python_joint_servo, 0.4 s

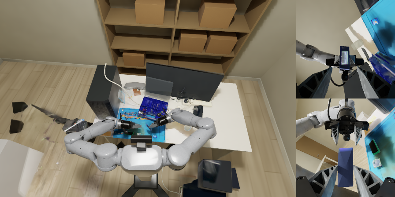R joints -7 -39 -35 -88 96 19 68, 288 -42 146, -37 91 -19, 54 4 -84, 24. L joints 42 -24 -4 -101 84 -19 52, 295 32 154, -6 -99 -8, 54 4 -84, 43. Camera -170 -42 1329, 52 1 -85, 1 -100 -1
right.servo_j([-0.125, -0.683, -0.608, -1.539, 1.679, 0.328, 1.191])
right.gripper.move(0.024)
left.servo_j([0.736, -0.420, -0.062, -1.766, 1.474, -0.335, 0.915])
left.gripper.move(0.043)

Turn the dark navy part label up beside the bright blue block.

right.gripper.move(0.000)
left.servo_j([0.744, -0.486, -0.064, -1.790, 1.447, -0.307, 0.823])
left.gripper.move(0.042)
